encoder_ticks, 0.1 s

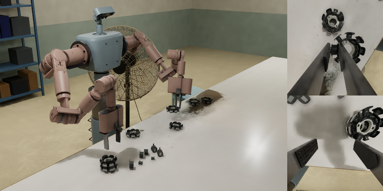R joints -53 65 89 -103 30 138 9, 428 -420 91, 1 -2 -100, 0 -100 2, 82. L joints -136 -90 137 -95 -41 109 10, 486 160 108, 7 -24 -97, -95 -31 0, 17. Camera 1332 -1479 851, -53 78 -34, 83 56 0
1450,2784,3057,875,2394,3613,2150,82,504,1019,3602,972,1576,3288,2165,17

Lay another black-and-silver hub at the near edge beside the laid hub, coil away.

1445,2785,3057,869,2394,3613,2153,82,495,1017,3596,966,1569,3296,2159,0
